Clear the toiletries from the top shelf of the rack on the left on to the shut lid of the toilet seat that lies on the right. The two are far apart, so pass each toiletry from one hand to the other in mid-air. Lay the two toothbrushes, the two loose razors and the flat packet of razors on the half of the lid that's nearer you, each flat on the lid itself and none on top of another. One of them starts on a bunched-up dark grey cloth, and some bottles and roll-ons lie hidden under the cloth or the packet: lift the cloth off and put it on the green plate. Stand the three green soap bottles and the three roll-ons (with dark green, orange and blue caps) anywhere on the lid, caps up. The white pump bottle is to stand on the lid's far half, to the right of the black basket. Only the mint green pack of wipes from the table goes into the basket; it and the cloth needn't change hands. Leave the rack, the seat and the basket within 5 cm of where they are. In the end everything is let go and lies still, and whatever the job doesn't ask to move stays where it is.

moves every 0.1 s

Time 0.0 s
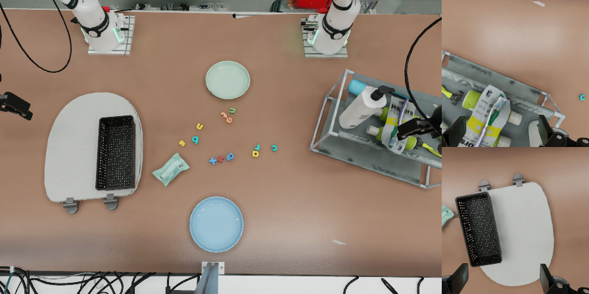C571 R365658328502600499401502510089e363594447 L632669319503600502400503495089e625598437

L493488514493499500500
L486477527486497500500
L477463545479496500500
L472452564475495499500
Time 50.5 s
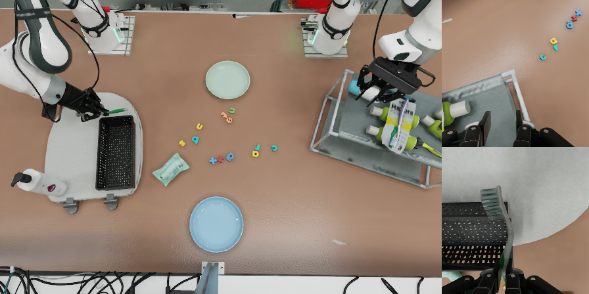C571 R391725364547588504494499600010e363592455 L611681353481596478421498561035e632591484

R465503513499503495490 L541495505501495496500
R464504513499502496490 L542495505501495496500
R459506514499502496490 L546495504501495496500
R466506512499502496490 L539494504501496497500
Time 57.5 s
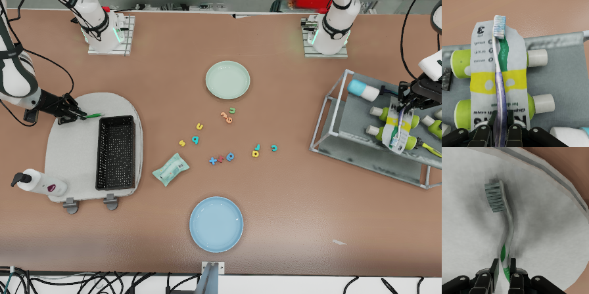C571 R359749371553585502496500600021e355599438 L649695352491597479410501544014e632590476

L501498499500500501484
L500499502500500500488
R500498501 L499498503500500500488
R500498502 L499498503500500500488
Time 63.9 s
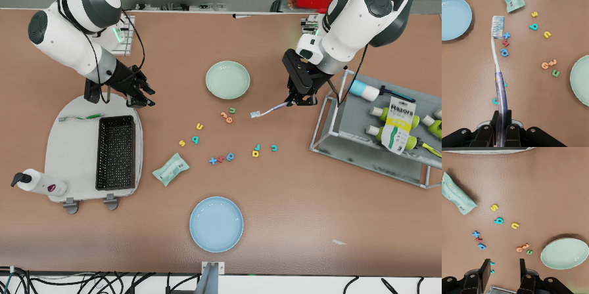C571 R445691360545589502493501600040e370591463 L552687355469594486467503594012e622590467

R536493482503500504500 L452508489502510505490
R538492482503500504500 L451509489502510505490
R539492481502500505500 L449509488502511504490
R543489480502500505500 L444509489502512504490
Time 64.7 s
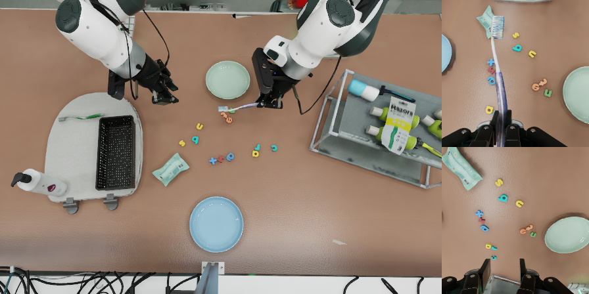C571 R466680357542591504492500600040e375593454 L528688354464593491485504599012e613592457

R538493481502500504500 L451509492504510504490
R539493480502501504500 L449510493504510504490
R540493479502501504500 L448510494504511504490
R542492478501501504500 L447510494504512504490
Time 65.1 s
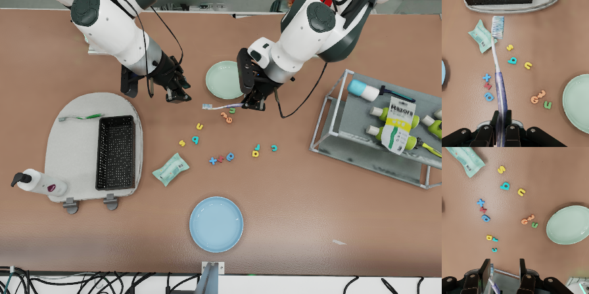C571 R476674355541591504491499600040e378595449 L517688353462592493493504600012e608595452

R539494479501501504500 L452510495505511504490
R535505481501501504500 L464510494505508503490
R529514483501501504500 L476509494505505503490
R525521484501502503500 L484508495504504503490
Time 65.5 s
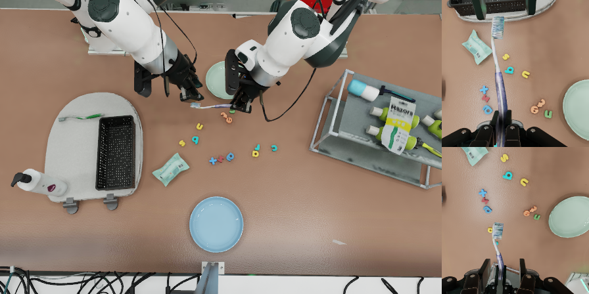C571 R485672354540591505490499600040e381598444 L509689352461592496499504600012e604597448

R521522485501502503500 L488507496504503503490
R519520485501502503500 L489507498504503503490
R517517484500502503500 L489507498504503502490
R517516485499502503500 L491508497504502502490
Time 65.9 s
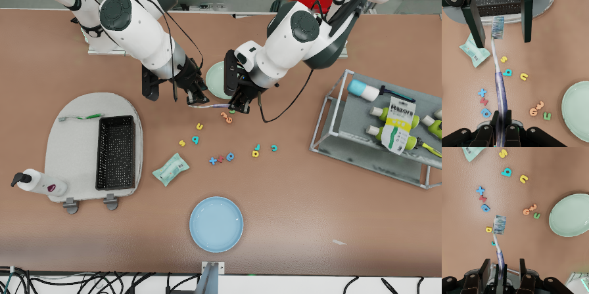C571 R488675353540592506490497599040e383600441 L507690353460592498501502600012e603597447

R516516486499502503500 L494506495503501501490
R516516486499502503500 L496504496
R515516486499502502500 L499501497
R513514485499503502500
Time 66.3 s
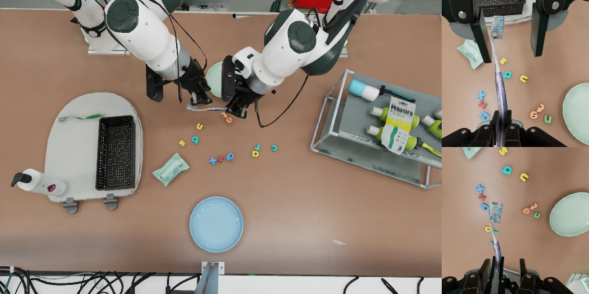C571 R490676354539592507490497599040e384601440 L506692351459591501501500600012e602599444

R511513485499503502500 L501497502
R509512486499503502500 L502498503
R509512486499502503500 L502498503
R508512487499502503500 L502499503
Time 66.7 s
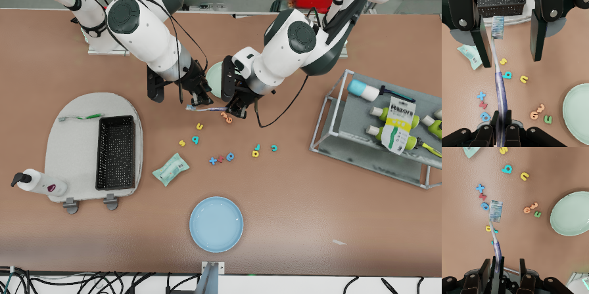C571 R491676353539592506490497599040e385601439 L505691351459591501501500600012e601599444

R508512487499502503500 L502499503
R508512489 L502499503
R506510491 L503499503
R503506494 L503499503
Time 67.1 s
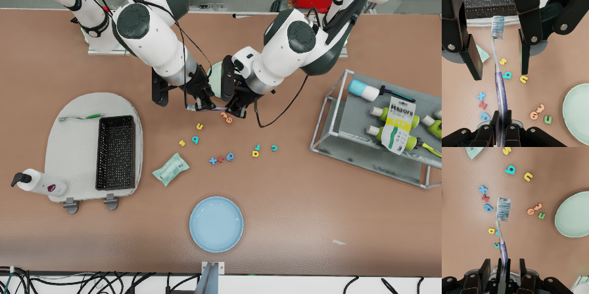C571 R493679350537593505492498600040e386603436 L505691351459591501501500600012e601599444

R500502497 L503499503
R498498500 L503499503
R497496502 L503500503
R497497503 L502500502
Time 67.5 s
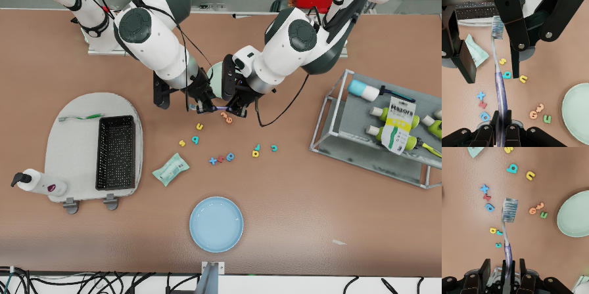C571 R494680349538593505492498600040e387604435 L506691352459591501501500600012e602599444

R497498503
R496499503
R496499503
R496499503
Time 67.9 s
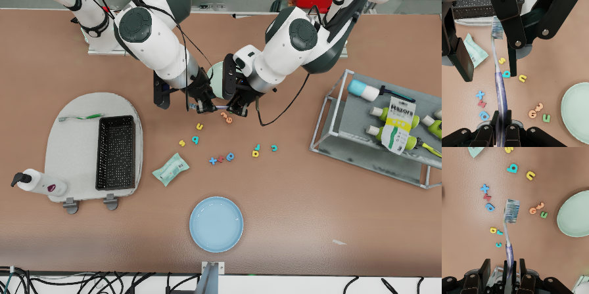C571 R494679349538593505492498600040e387604435 L506691352459591501501500600012e602599445

R496499503
R496500504
R497501504
R497501504
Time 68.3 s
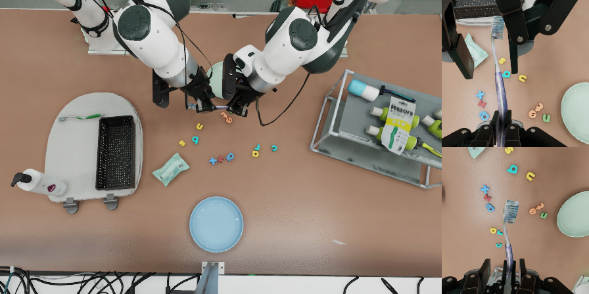C571 R493679350537593505492498600040e387604435 L506691352459591501501500600012e602599445

R498501502
hold
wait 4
R505508501501499499500
R508515501501497499500
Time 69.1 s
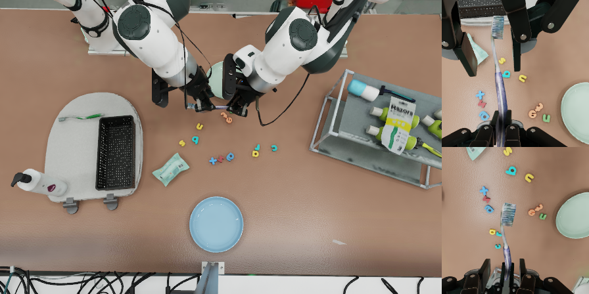C571 R492680350537593505492498600040e387604436 L506691352459591501501500600012e602599445

R511520502501496499500
R512517500501496499500
R514517497500497498500
R514516495499497498500
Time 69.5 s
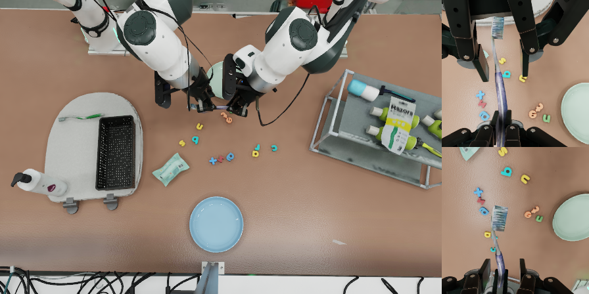C571 R493684352535593507491496599040e387604435 L506691352459591501501500600012e602599445

R514515494499497497500
R513515494499497497500
R513515494499497498500
R513515494499497498500
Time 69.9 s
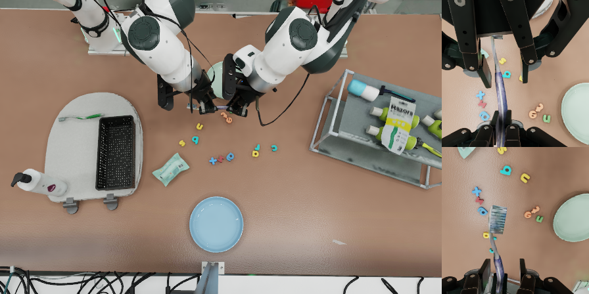C571 R494686353535593508490495599040e388605434 L506691352459591501501500600012e602599445

R513515494498497497500
R512512493498497497500
R511509493498498498500
R509506493499498498500
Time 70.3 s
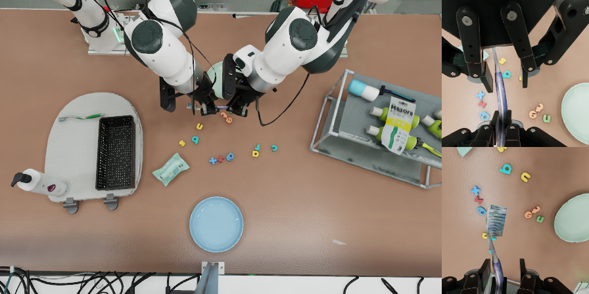C571 R495689353536593508490495599040e389606434 L506691352459591501501500600012e602599445

R509505493498498498500
R509505493498498498460
R509505493498498498460
R508505494499498498461
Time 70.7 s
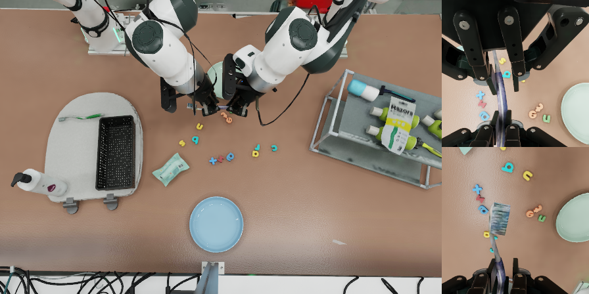C571 R496689351536593506490497599017e389606433 L506691352459591501501500600012e602599445

R506504495500498499476
R506502501501498499490 L500499498
R505501501501499499490 L499498498
R504500502501499499490 L498497499
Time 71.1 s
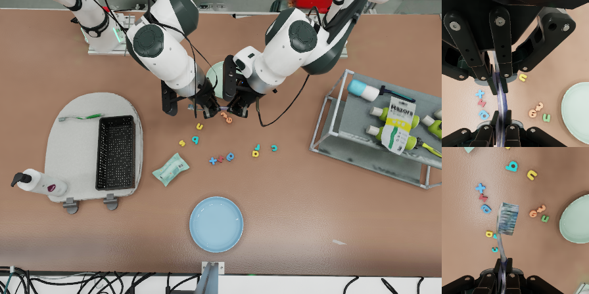C571 R497690350537593506489498599010e389607432 L507692352460591501501499600012e602599444

R504499503 L498496500
R503499503 L497497500
R503499503 L497497500
R503499503 L497497500
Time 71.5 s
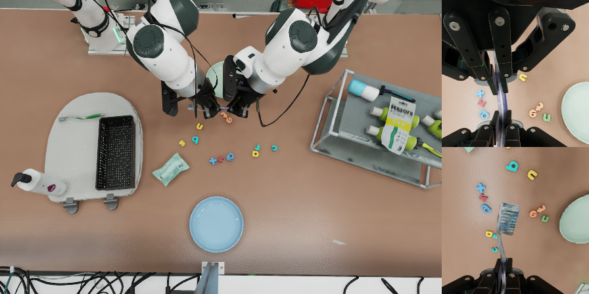C571 R497690350537593507488498599010e389607432 L507692352460591501501499600012e602599444

R503499503 L497497500
R503499503 L497497500
R503499503 L497497500
R503499503 L497497500
R503499503 L497497500
R503499503 L497497500
R503499503 L497497500
R503499503 L497497500
R503499503 L497497500
R503499503 L497497500
R503499503 L497497500
R503499503 L498497500
R503499503 L498497500
R503499503 L498497500499501501523
R503499503 L498497500499501501523
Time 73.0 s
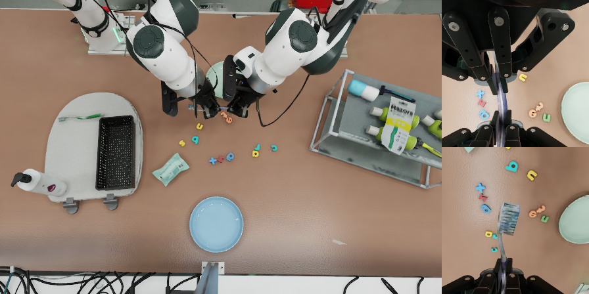C571 R497690351537593507488497599010e390607432 L506691352459591500501500600017e602599444

R503499503 L498497500499501501523
L500500501500501500512
R495498495 L505504502
R493497493 L507506501
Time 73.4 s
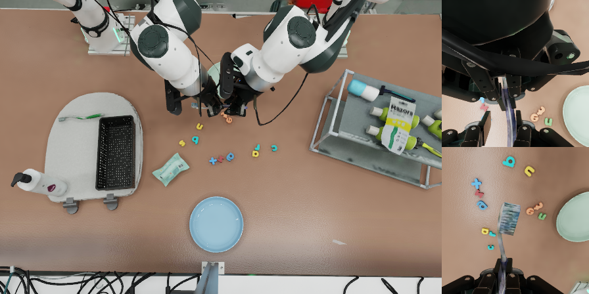C571 R499690352537592508487497599010e390607432 L504689351458591499501501600035e602599445

R494497494 L507506501
R495498496 L507506501
R497499499 L507505501
R499499501 L505504502
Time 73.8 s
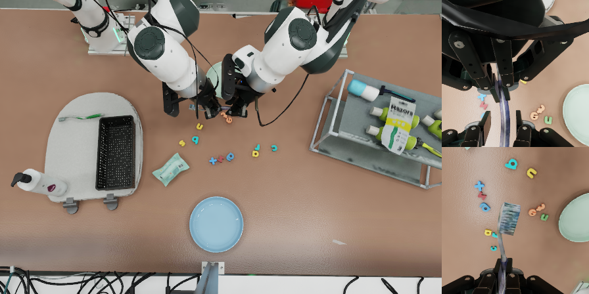C571 R498690350537592508488497599010e390607431 L506691351459591500501501600035e602599444

R500499502 L503502502
R492506503 L510488501500500499500
R483514503 L519475501
R480517503 L522471500
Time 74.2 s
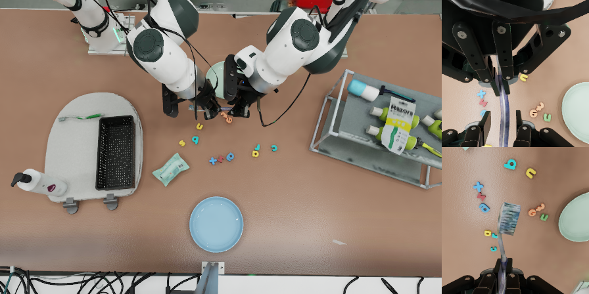C571 R497692350538592508489496599010e389607431 L508690351459591500501500600035e603598445

R472519506 L533472500500498498500
R466518510 L542479500500496498500
R461516513 L550488500499495496500
R466511513 L543494502499496496500
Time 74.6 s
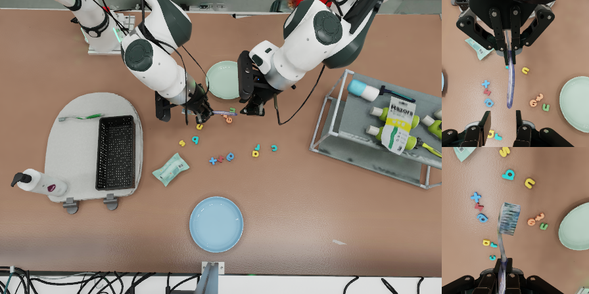C571 R490698350538592509489495599010e387606432 L518684349460592500497499600035e607596448

R464509516498498500490 L545497504499496496500
R463508518498498499490 L547498505499496495500
R460509519498498499490 L552498504498495495500
R465508517498498500490 L544497504498496495500
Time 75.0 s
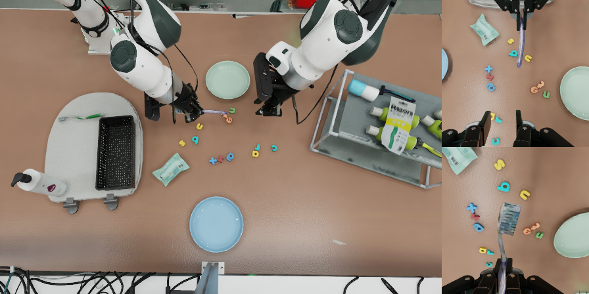C571 R481701353539591509489495599010e383602436 L530685349462592498492498600035e611594452

R464508517498498500490 L546497504498496495500
R464508518498498499490 L548497503498496495500
R461509519498498499490 L552497502499495495500
R466507516497498500490 L544497503499496495500
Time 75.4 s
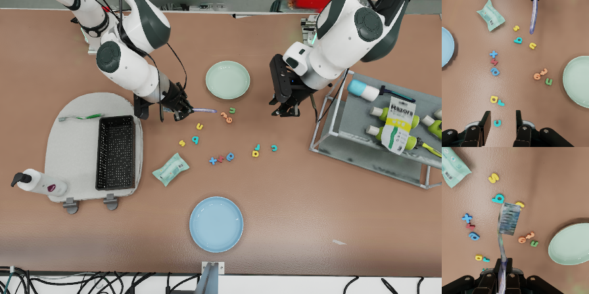C571 R473704356541591509488495599010e380599440 L542685348465594497486498599035e615592456

R465507517497498500490 L546496503499496495500
R464507518497498500490 L547496504499496495500
R461509519498498499490 L551497503499495495500
R466507516 L544496503499496495500
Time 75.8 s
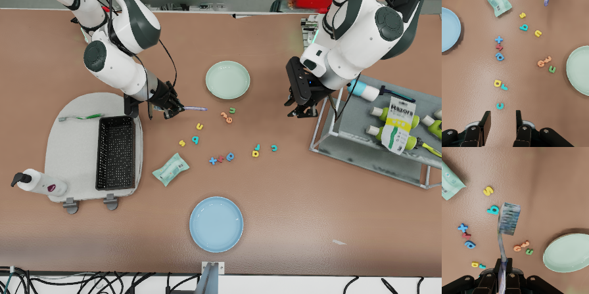C571 R464707359542590510487495599010e377597445 L554685347468594496481498598035e618591459

R465507516497498500490 L545496503499496495500
R464507516497498500490 L546496504499496495500
R462508518497498499490 L551497503499495495500
R467507516 L543497503499496495500
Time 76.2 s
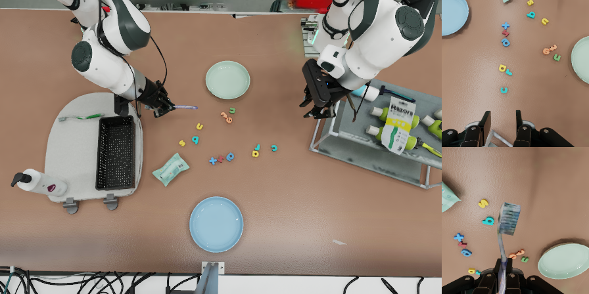C571 R456710362543590510487496599010e375595449 L567686347470595495476498597035e621591461

R465507516 L545496503499496495500
R464507517 L546496504499496495500
R462508518498498500490 L550496503499495495500
R468506516498498500490 L542496503499496495500
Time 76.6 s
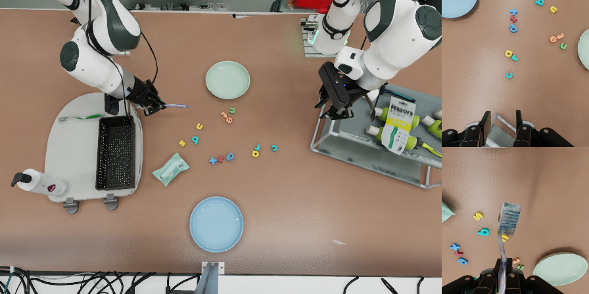C571 R447713365543590510487496599010e373594452 L579686346473596494471498596035e623590463

R466506516498498499490 L544496503499496495500
R466506517497498499490 L545496503499496495500
R462507518497498499490 L550496503500496495500
R468505517498498500490 L542496504500497495500
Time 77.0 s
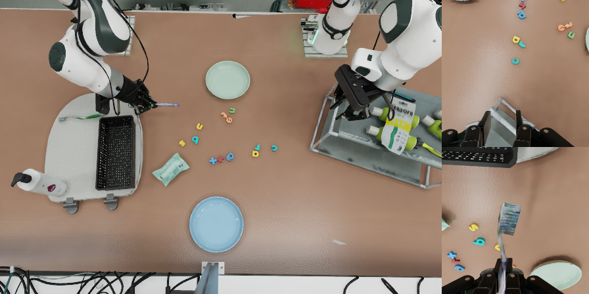C571 R438716367545589510486496599010e371593455 L591687345476597493466498594035e625590465

R467505517 L543495503500497495540
R467505518498498500490 L544495503499496495540
R464506519498498499490 L549496502499495495540
R469505517498498499490 L541496503499496495540
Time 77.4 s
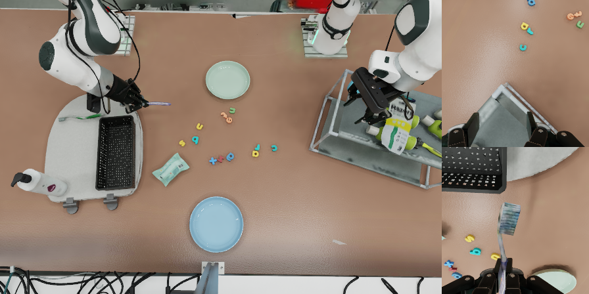C571 R430719370545589509486497599010e370592458 L603687345479598493462499592069e627590466

R467505518498498499490 L543496504500496495527
R467505519498498499490 L544496503500496495514
R465506520498497499490 L549496502500496495500
R470504518499497499490 L541495502500497496500
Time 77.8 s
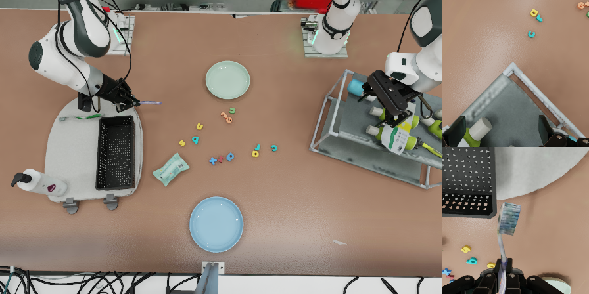C571 R420722372546588509485498599010e368591460 L616687345482598493457499590089e628590466

R470503519 L542495502500496495500
R469503519 L544495501501496495500
R466505520499498498490 L548495500501496494500
R472503519499498498490 L541494499501497495500
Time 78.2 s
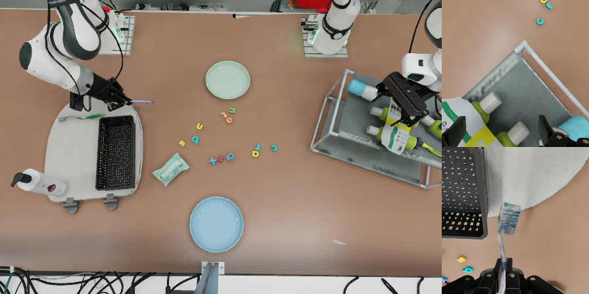C571 R412725375547588509485497599010e367591461 L628688345484599493453499588089e629590466

R471504519499498498490 L543494497501496495500
R470504520499497498490 L545494495501496495500
R467505521498497498490 L550496494501495494500
R473503519498498498490 L542497493502496494500
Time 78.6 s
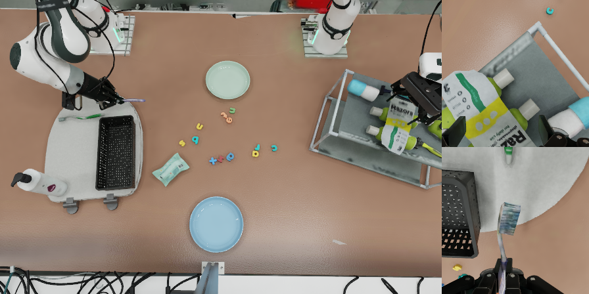C571 R403728378548587510484498599010e365591462 L639687346486599492448499585089e630590466

R472503519 L544499492502496494500
R472503519499498498490 L546500491503496494500
R469504520499497498490 L551500490503496493500
R473502518499497499490 L544500490503497494500
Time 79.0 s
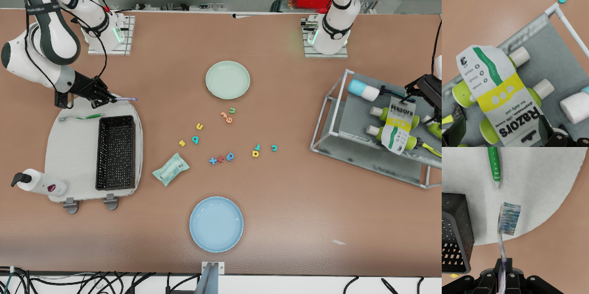C571 R395730381549587509485498599010e364591462 L651687345489599493444499583089e631590464

R471503519499497499490 L546499490503496494500
R470504520499497499490 L547499490503496494500
R467506522499496499490 L553499490503495493500
R471505520499496500490 L545499491503497494500
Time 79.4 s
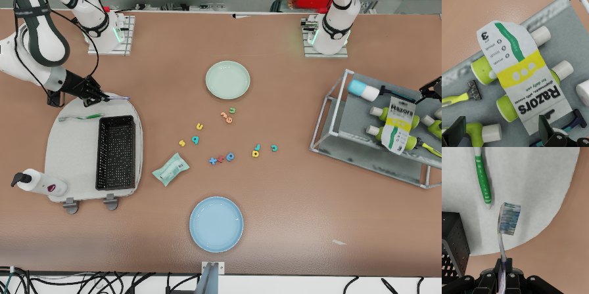C571 R387733383551586508485499599010e362591462 L663688344491599494440500580089e632591460

R470506520500496500490 L546499492504497494500
R468507521500496500490 L548499491504496494500
R466508522501495500490 L551499491504495494500
R469508521501495501490 L545499491503496494500
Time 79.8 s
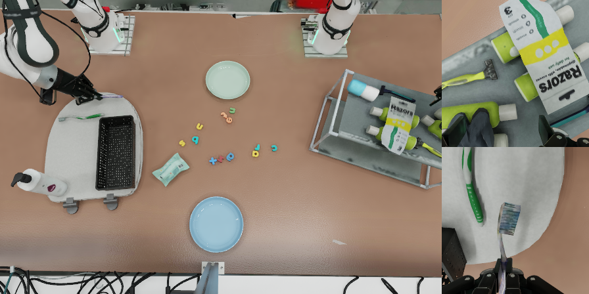C571 R379734386553585507486501599010e361591462 L675688344494600496436499577089e633592455

R472509519501495501490 L541499491503497494500
R476509518501495501490 L535499492503498495500
R479510517502494501490 L532498492503498495500
R480510517502494501490 L529498493503498496500
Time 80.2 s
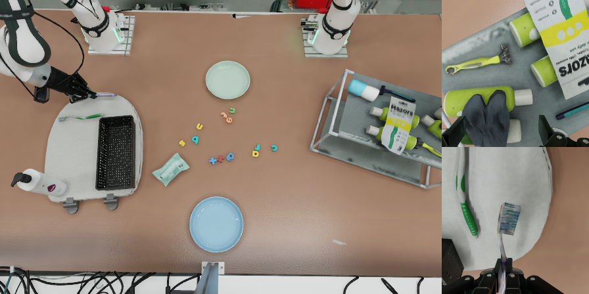C571 R373736388553585506486501599010e359591462 L684688343496600497433500574089e634593451

R482509515502494501490 L526498493503498496500
R484508514502495501490 L522498493503499496500
R486507514502495501490 L519498493502499497500
R487507513502495501490 L517497493502500497500
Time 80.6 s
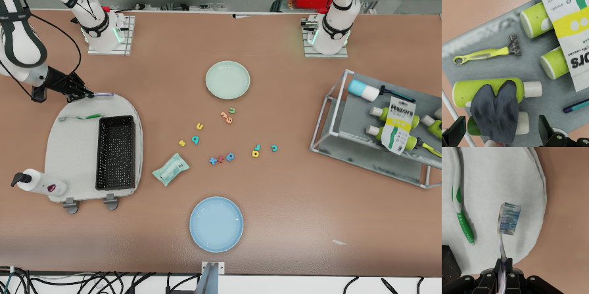C571 R369737389553584506486502599010e359591461 L689689343497600498432500573089e634594448

R488507513502494501490 L517497494502499497500
R487507513502494501490 L517497494502499497500
R489506513502494501490 L514497494502499497500
R491505511502495501490 L511498494502500497500
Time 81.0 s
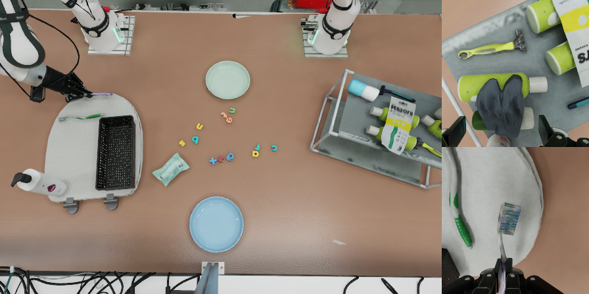C571 R368737390553584507485502599010e358591460 L691688343498600498431500572089e635595447

R492505510502495501490 L508498495
R494504510502495501490 L507498495
R494504510502495501490 L507497495
R494504510502495501490 L507497495
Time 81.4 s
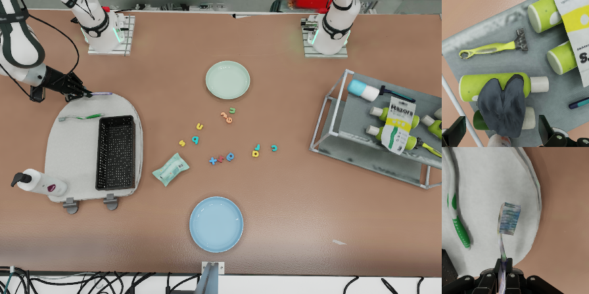C571 R367738391553584508484501599010e358591460 L692688342498600499431500572089e635595446

R495504508502496501490 L507497496
R496503505501497501490 L506499498
R498502502 L504500499
L502500501
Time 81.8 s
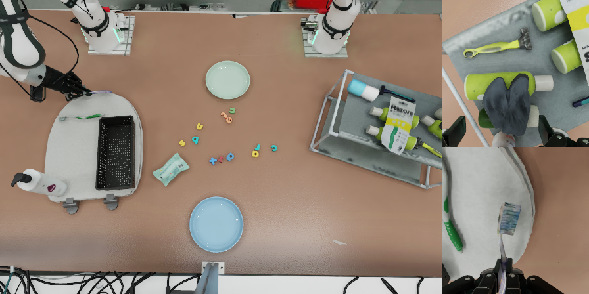C571 R366739393552585510481500598010e358591460 L693688341500600500431500573089e635596444

hold
R500499498
R500499498
hold
